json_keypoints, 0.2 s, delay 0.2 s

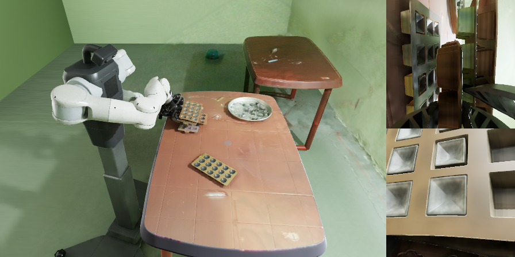R 268 315 68, 38 32 -87, 11 -95 -30, 82. L 229 343 66, 98 8 -17, 17 2 99, 16. Camera 658 -866 903, -20 77 -60, 97 26 0
{"right": {"points": [222.5, 276.1, 171.8, 262.5, 363.2, 83.4, 273.5, 266.2, 52.2]}, "left": {"points": [111.3, 333.5, 86.8, 232.2, 343.3, 84.0, 226.0, 342.7, 48.2]}}

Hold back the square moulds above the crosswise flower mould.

{"right": {"points": [220.1, 276.9, 169.3, 259.5, 364.2, 80.8, 270.6, 267.3, 49.4]}, "left": {"points": [84.8, 333.1, 85.4, 204.2, 343.1, 73.7, 200.6, 342.8, 54.0]}}
